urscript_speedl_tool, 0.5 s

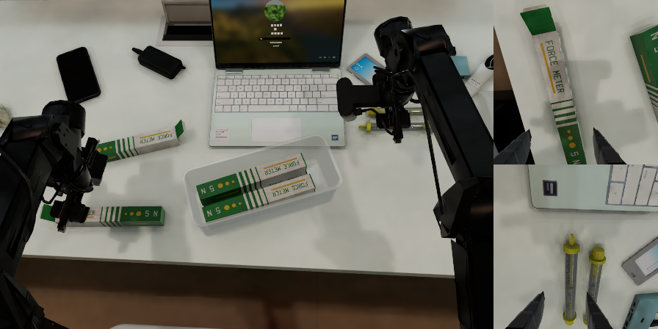R 225 762 489, 1 99 16, 1 -16 99, 37. L -348 741 316, -14 99 4, 19 -1 98, 55. Camera 850, -6 89 45, 100 7 0

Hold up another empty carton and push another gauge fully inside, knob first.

speedl(in_tool([0.000, 0.000, 0.000, 0.00, 0.00, 0.00]), a=5) # right
rq_move(145) # right
speedl(in_tool([0.036, -0.009, 0.018, 0.04, 0.01, -0.16]), a=5) # left
rq_move(94) # left
